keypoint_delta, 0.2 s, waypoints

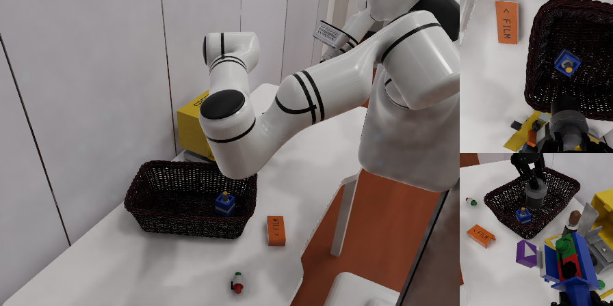R 186 545 979, -57 77 -30, -55 -9 83, 28. L -4 543 800, 0 89 47, -100 2 -3, 27. Camera 731, 0 58 81, 100 0 0

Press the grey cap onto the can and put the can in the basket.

R501500499482497525513501478 L464538479514498500460499501
